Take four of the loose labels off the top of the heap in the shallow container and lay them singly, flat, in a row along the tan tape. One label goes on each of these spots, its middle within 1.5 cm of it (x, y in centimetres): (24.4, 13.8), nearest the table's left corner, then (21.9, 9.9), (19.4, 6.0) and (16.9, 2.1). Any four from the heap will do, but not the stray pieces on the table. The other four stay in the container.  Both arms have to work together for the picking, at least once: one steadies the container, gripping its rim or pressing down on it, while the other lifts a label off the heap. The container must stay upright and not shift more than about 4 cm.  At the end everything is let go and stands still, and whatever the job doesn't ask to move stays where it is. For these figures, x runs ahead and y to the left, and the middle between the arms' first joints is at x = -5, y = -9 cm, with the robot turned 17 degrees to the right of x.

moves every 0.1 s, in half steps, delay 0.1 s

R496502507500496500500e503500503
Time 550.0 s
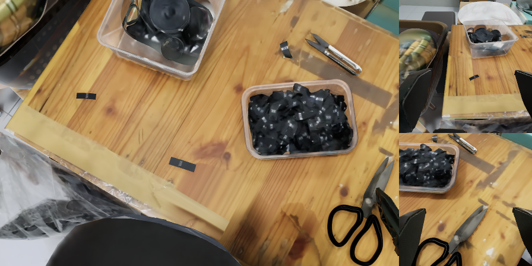C578 R569654264482557580598506518082e546641201 L431633278553529580584498446082e434642212

R482508527500482500500e510498516
R461514553500466498500e522494532
R443520571499450496500e532490546
R430528576497442495500e535484553
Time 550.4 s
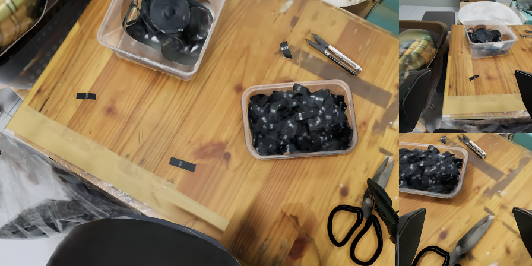C578 R565655270472557577595505530082e548641205 L431633278553528580584498446082e434642212

R429534571494440493500e534478558
R435536555492442492500e532476556
R448534541491450490500e528474549
R463528527491462490500e521476538
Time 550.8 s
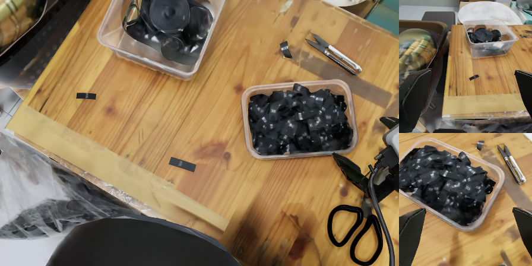C578 R555659282453561564582503558082e554638213 L431633278553528580584498446082e434642212

R479520515494476493500e514484525
R489508507499488496500e507492511
R497498505
R501492506
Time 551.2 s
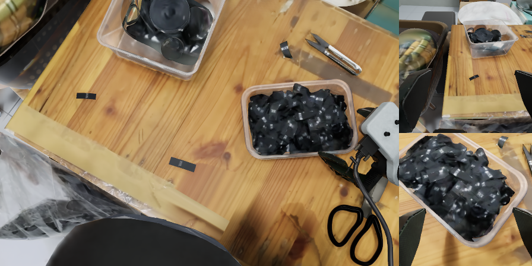C578 R550664284446567551570502571082e556635218 L431633278553529580584498446082e434642212

R503492505
R503490505
R503490505
R501492506
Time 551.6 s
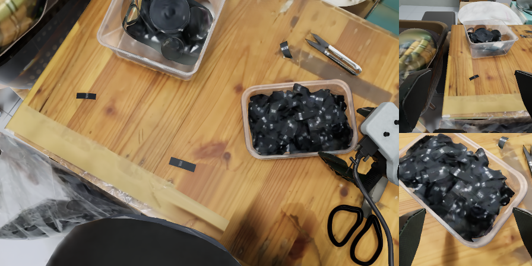C578 R550664284446567551570502572082e557635218 L431633278553529580584498446082e434642212

R501494504
R500496502
hold
hold
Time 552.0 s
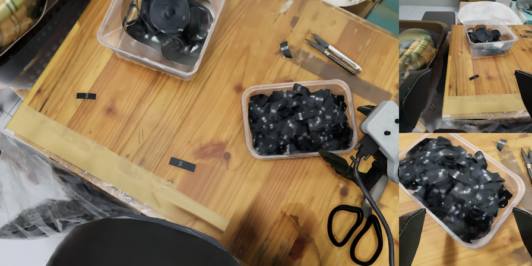C578 R550664285445566552569501572082e557635219 L431633278553529580584498446082e434642212

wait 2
L502502501e500500502
L506504507501502494500e501504506
L512508518500504490500e503508514
L521514528500506484500e507512521
L531520536499508478500e509514529
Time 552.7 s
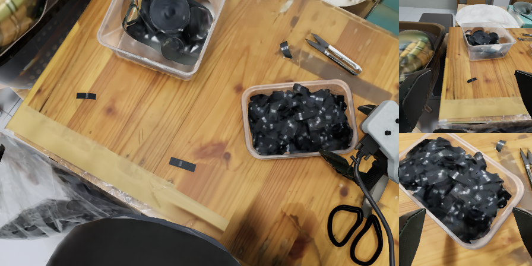C578 R550663285446566552570501572082e557635219 L433634280555526579583495444082e435643214

L543526543497512472500e514516534
L555530550495516470500e516518541
L571532557493520469500e519518547
L588532559491524469500e523518552
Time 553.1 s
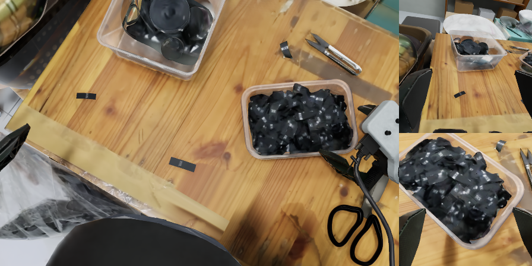C578 R550663285446566552570501572082e557635219 L440638288564517575577481439082e437646220

L607530559489530470500e526516557
L623528559487534472500e529512561
L640524553486538477500e532508564
L656520543486542483500e536504565
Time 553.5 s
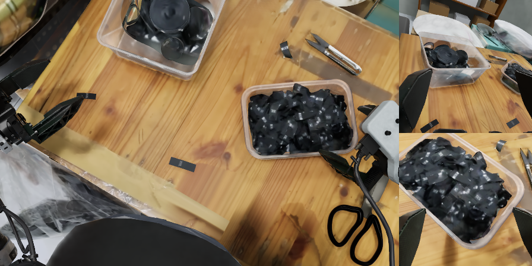C578 R550663285446566552570501572082e557635219 L458643299578508562561465429082e442649231

L668516532487546491500e539500567
L675512518489550498500e541494568
L678510503491552506500e543488568
L676510487495552514500e544482565
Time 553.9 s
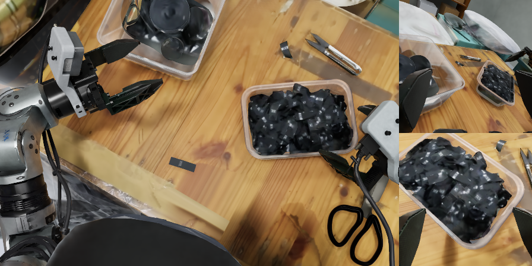C578 R550663285446566552570501572082e557635219 L487645306592507539538456419082e449648243

L668512472499550521500e546478563
L658514462503548528500e545472559
L642518456508546535500e545468557
L622524452513542538500e545464551
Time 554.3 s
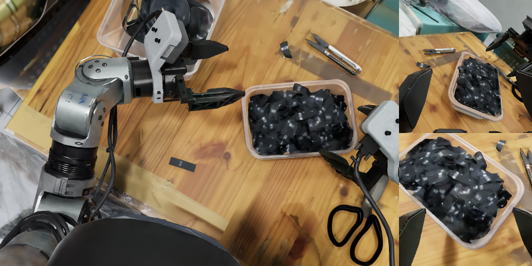C578 R550663285446566552570501572082e557635219 L515647302597519511519459411082e457644253

L604528452518538541500e544464545
L585530459524534541500e540462540
L566530468526530541500e537460536
L550530478528524541500e534462531
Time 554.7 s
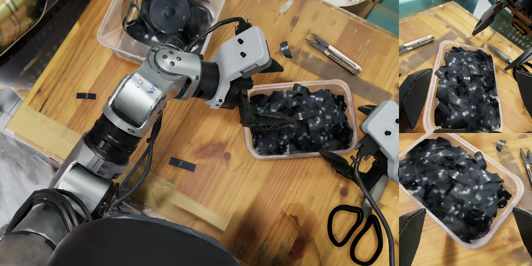C578 R550663285446566552570501572082e557635219 L532653295590543494507472404082e463638261

L538524487529520536500e531464527
L527522493529516534500e528466522
L520516499527514528500e525470517
L515510505524510523500e520474514
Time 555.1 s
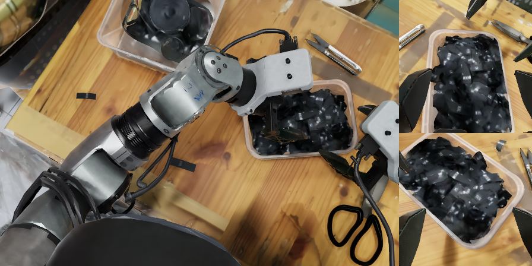C578 R550663285446566552570501572082e557635219 L538659292577563492500487401082e468633265

L510502508520508516500e515480511
L508494506514506509500e510486508
L510488506511504502500e507490504
L510484506508502498500
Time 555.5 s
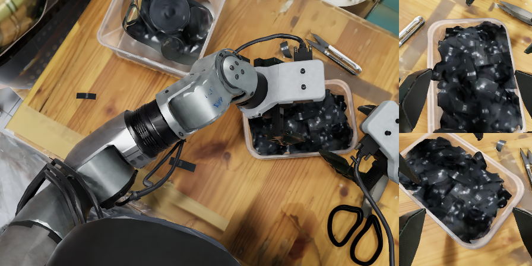C578 R550663285446566552570501572082e557635219 L538662292570571494497495400082e470630267

L512482505505502497500
L511480504505502497500
L509480504505502497500
L509486502
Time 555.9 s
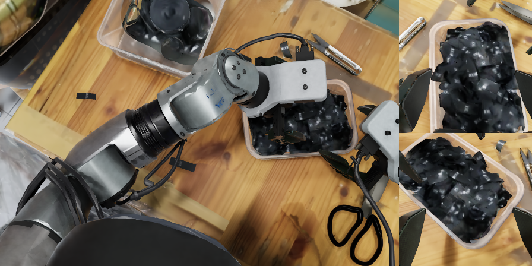C578 R550663285446566552570501572082e557635219 L538662292570571495497496400082e470630267

L506490501
L502494501
hold
hold
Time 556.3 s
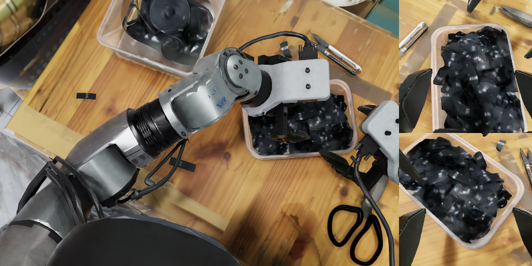C578 R550663285446566552570501572082e557635219 L539660293571571496496498400082e471630267

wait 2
R499512502500502500500 L500506500500500500460
R499524504 L500514500500500500460
R497532505498504500500 L500520500500498500460
R495530503 L500522498499498502468
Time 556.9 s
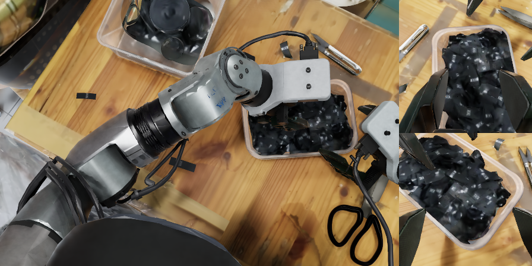C578 R551665286446565553571501570082e556635219 L540660293571570496496499400043e471630267

R494530501 L500526498499500502480
R494534501 L499532496499500502493
R494526501e502498500 L497528497
R494516499e506496499 L499530496
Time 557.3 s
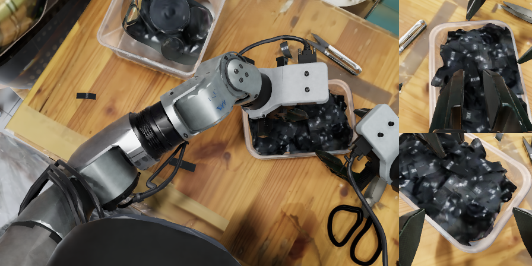C578 R551670286447566554572501570082e555636219 L540664293571570496497498400017e471631266

R493512498 L500534498
R495512497 L499536496
R497512495 L497530497
R497512495 L497520497
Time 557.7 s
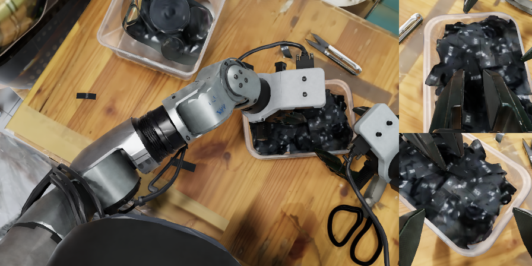C578 R551670286447565554571500570082e556635219 L540668293571570496497498400017e471632265

R497510495 L497514497
R497510497 L497510497499500502482
R497510497 L497510497499500502482
R499510496 L497510497499500502491
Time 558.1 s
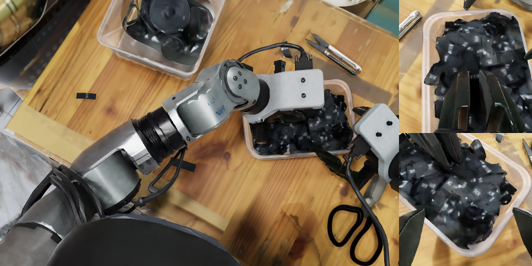C578 R551670286447565554571500570082e556635219 L540669293571570497497498400009e471632265

R499510496 L499510496499500502491
R497510497 L499508496499500502491
R497510497 L497498497
R499508496 L497488497
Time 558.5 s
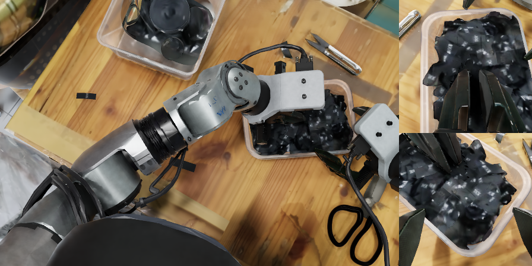C578 R551670287447565554571500570082e556635219 L540669293571570497497498400009e472632265

R499508496 L498480499
R497510497 L500474500
R497510497 L502472501
R497510497 L504472501
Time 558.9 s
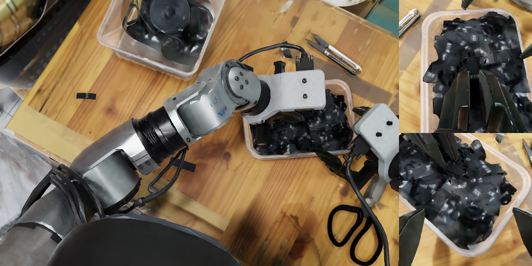C578 R551670287447565554571500570082e556635219 L539667292569572497497498400009e471632265

R499510496 L502474501
R499508496 L502476501
R497508497 L502478501
R497510497 L504478501
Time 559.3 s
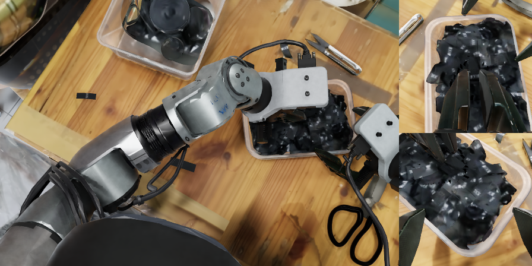C578 R551670287446565554571500570082e556635219 L539665292569572497497498400009e471631266

R497510497 L504478501
R497510497 L503478503
R497510497 L503478503
R499508496 L502480501
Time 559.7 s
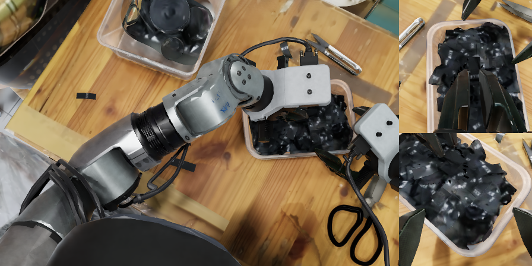C578 R551670287447565554571500570082e556635219 L540663292569572497497498400009e471630266

R499508496 L502480501
R497510495 L502478501
R497510495 L503478503
R497510497 L504478501
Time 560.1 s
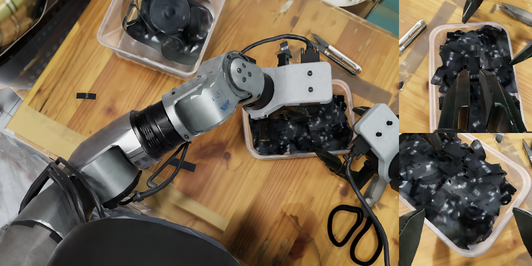C578 R551670287447565554571500570082e556635219 L540661292569572497497498400009e471630267

R497510495 L502482501
R499508496e505496495 L502484501
R499508496e505496497 L502488501
R499508496 L503488503
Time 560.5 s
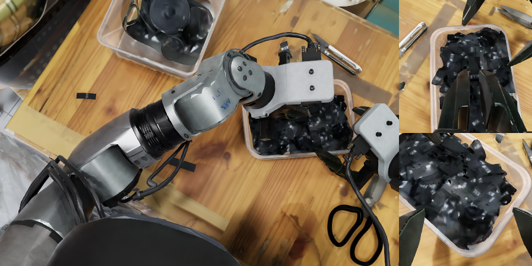C578 R551670287447565554571500570082e556635219 L540659292569572497497498400009e471629267

R499508496 L503490503
R499508496 L502490501
R501508496 L502492501
R501508496 L502494500
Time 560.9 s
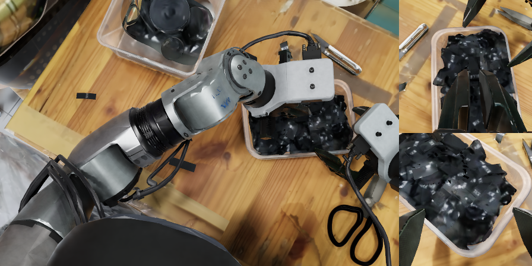C578 R550670287447565554571500570082e557634219 L540659292570571497497498400009e471629267

R501508496
R501508496
R499508496
R499508496
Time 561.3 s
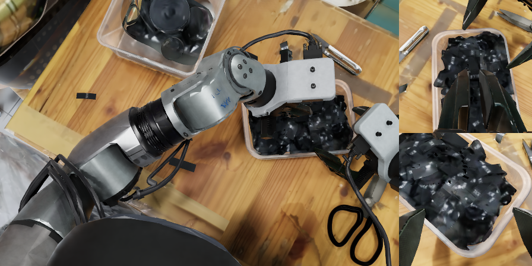C578 R550670287447565554571500570082e557634219 L540658292570571497497498400009e471629267

R501508496
R501508496
R499508496 L499500502501500498491e496502499
R499508496 L496502507507500496491e488504503
R501508496 L491502514513502495491e477504506
R499508496 L488504517521504493491e467504508
R499508496 L485504514524506490491e455504509
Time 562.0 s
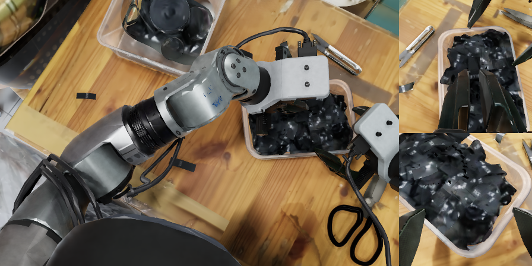C578 R550670287447565554571500570082e557634219 L538658294572570500497503400009e468629268

R501508496 L481506509525506486491e444502507
R499508496 L477506499522506482491e433500506
R499508496 L472508488518506479491e426496501
R499508496 L466508477511504477491e421492498
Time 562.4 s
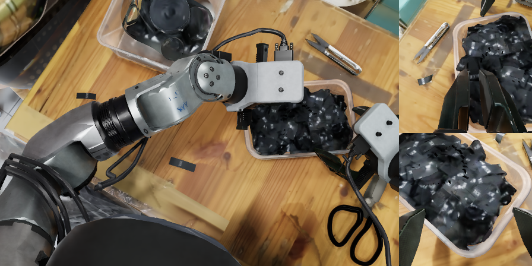C578 R550670287447565554571500570082e557634219 L533659298576564510496519402009e457629269

R499508496 L456510470502496475491e416486491
R501508496 L442510465491488471491e414482486
R501508496 L430510465481476472491e412474478
R499508496 L416508475473462472491e415468473
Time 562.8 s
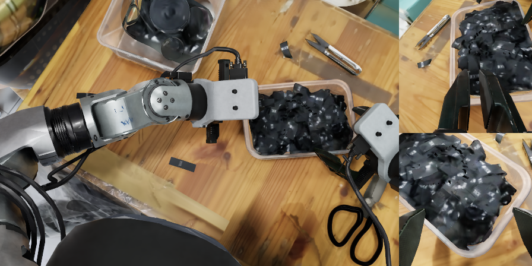C578 R550670287447565554571500570082e557634219 L524662295582555514501522403009e444627269

R499508496 L400510487467446475491e420462468
R499508496 L381514500462430478491e425456462
R499508496 L361518511461416485491e432452459
R501508496 L340522518461404493491e442448454
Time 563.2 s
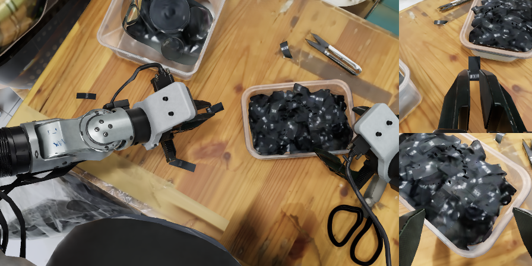C578 R550670287447565554571500570082e557634219 L501664294580548535539502408009e427618262

R501508496 L321526516463398501491e450446454
R499508496 L307528509466394506491e460446454
R499508496 L299526495472396513491e469448456
R499508496 L302522480476400518491e476452460
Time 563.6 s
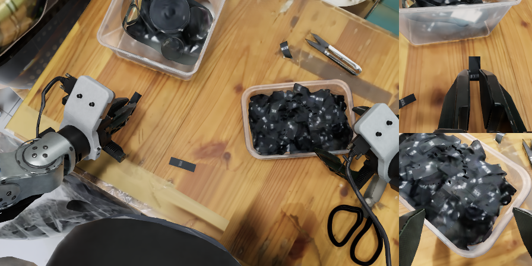C578 R550670287447565554571500570082e557634219 L469668298548559565585488448009e418608254

R501508496 L317516468480410519491e483458465
R501508496 L342510460482426519491e489466470
R499508496 L375506460488442517491e492472477
R499508496 L417504471491464514491e497482486
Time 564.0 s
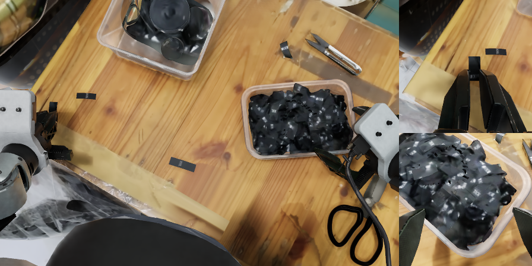C578 R550670287447565554571500570082e557634219 L442669294510569572600493493009e415601249

R499508496 L456506480494482510491e499492494
R501508496 L472504488496492507491
R501508496 L482504492497496505491
R499508496 L482504494
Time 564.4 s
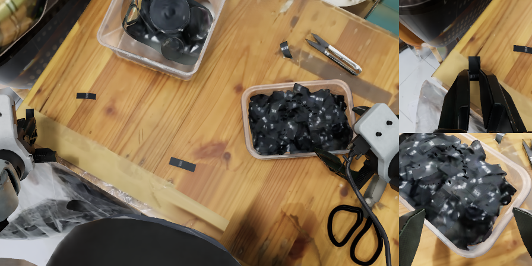C578 R550670287447565554571500570082e557634219 L434669291496571570600497508009e415599247

R499508496 L484504494
R499508496 L484504494
R501508496 L486504495
R501508496 L491502496
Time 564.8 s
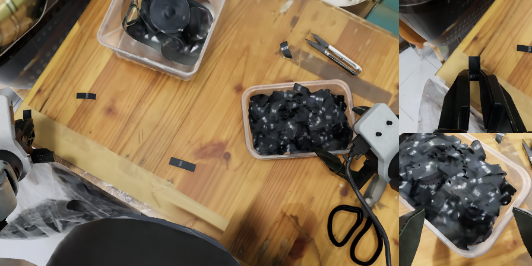C578 R550670287447565554571500570082e557634219 L433669291495571570600498509009e415599247

R499508496 L495502497
R499508496
R499508496
R501508496
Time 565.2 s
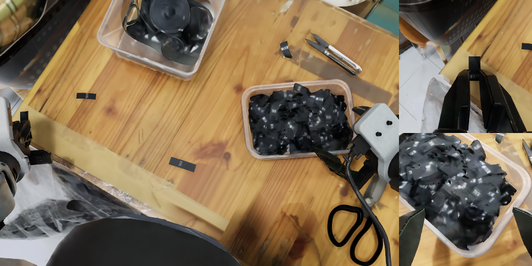C578 R550670287447565554571500570082e557634219 L432670290494572569600499509009e415599247

R501508496
R499508496
R499500496 L500512500
R499494496 L500524500
R499488494 L499530502
R499484494 L497530503
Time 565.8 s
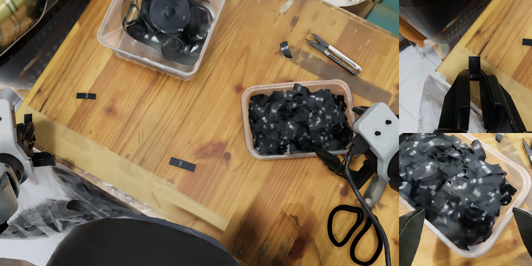C578 R550670286447566554572500570082e557634219 L432673290495572569600499509009e415602248

R500480498 L495530503
R499476502 L494528501
R502472501 L495520503
R504470499 L494514501
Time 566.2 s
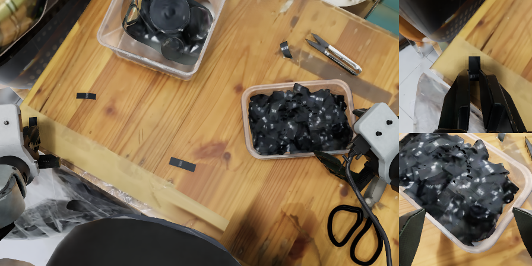C578 R550668285447567552572502570082e558634218 L432678290494572569600499509009e416607250

R509472496 L494508501502498500514
R511474493 L496504501500498500514
R514476490 L498492500500498500511
R514478488 L498482500
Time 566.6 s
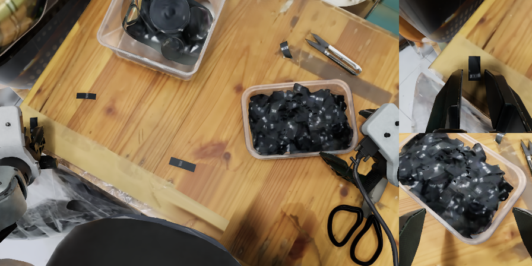C578 R552665284447567552572502570082e559633217 L432679290494571570600499509021e416608250

R514480488e517484484 L500476500
R512480491e517484486 L504478499
R509482494 L506480499
R505486495505498503500 L506480501
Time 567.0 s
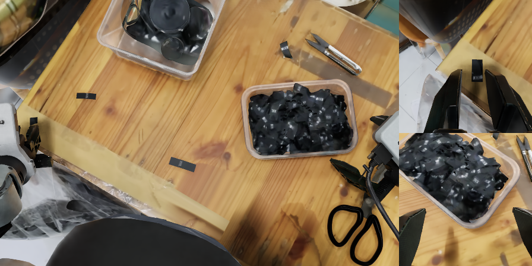C578 R554663281448567552572502569082e561631214 L431676290493571570599500510022e415605249

R509486494 L505480503
R511484495 L505482503
R509484496 L504486501
R510484498 L504486501
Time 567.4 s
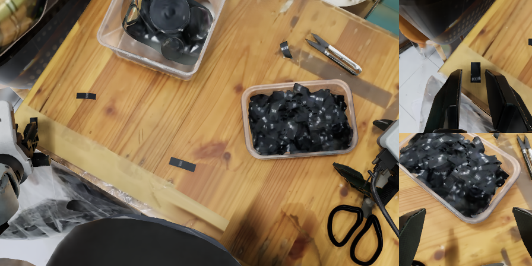C578 R555663280447567552572503570082e562630213 L431673290493571570600500510022e415602248

R509484496 L504486501
R510484498e512484491 L505486503
R509486496e512484491 L505486503
R505488497 L503486503
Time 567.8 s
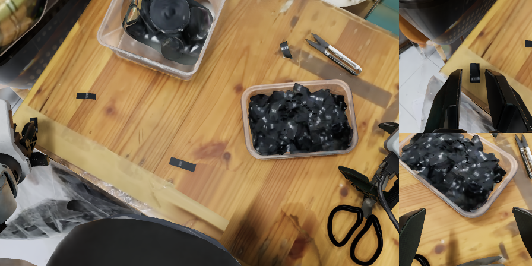C578 R557662278447567552572502570082e563629212 L431671290493571570600500510022e415600247

R503490497 L502486501
R508488498 L502488501
R510486498 L502488501
R511486495 L502488501
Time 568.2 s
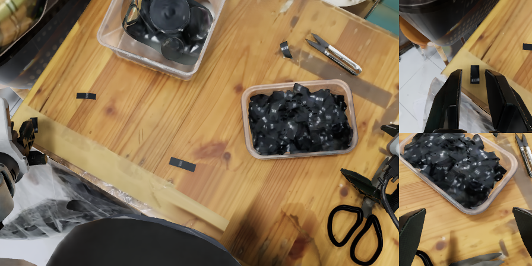C578 R558661278447567552571503570082e564628211 L431669290493571570600500510022e415598247

R509486496 L502488501
R508488500 L504492501
R505488503e508490498 L504496501
R505488503e508490498 L503496503
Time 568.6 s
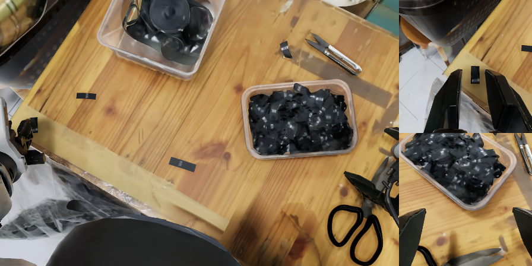C578 R559661277447567552572503570082e564627210 L431668290493571570599500510022e415597246

R501490504 L503496503
R500494502 L502496501
R500494502
R500494502
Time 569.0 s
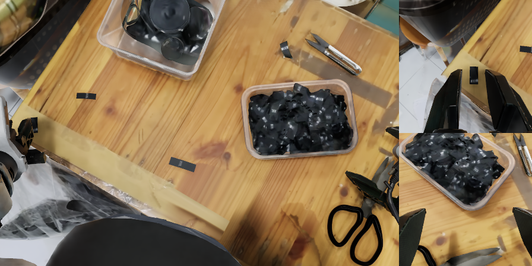C578 R559660277447566552571502570082e565626210 L431667290493571570599500510022e415597246

R502496501
R502496501
hold
hold
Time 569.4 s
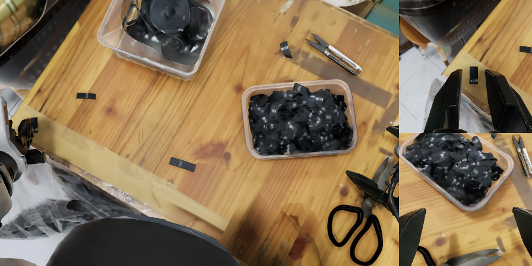C578 R559660277446566553571502570082e565626210 L432667290493571570599499510022e415597246

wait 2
L507502504500504500500e500502502
L529504509501514496500e501508506
L560508517502530491500e503516514
L594512523504546489500e505526519
L621512524505560486500e508534527
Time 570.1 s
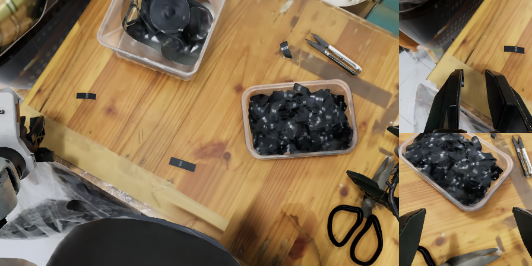C578 R559660277446566553571502570081e565626210 L439668292504571570600495499022e415599247

L642508519507572486500e512538532
L656502514511580487500e517542535
L663496504514586488500e522546540
L664492496517588492500e528548541
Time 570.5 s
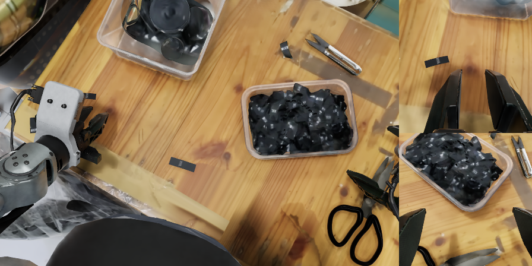C578 R559660277446566553571502570081e565626210 L465670295541566563589486457022e418606253

L656488489519588495500e537546543
L645486486520586499500e543546543
L631484487522580505500e551542543
L615486491523570509500e557540540
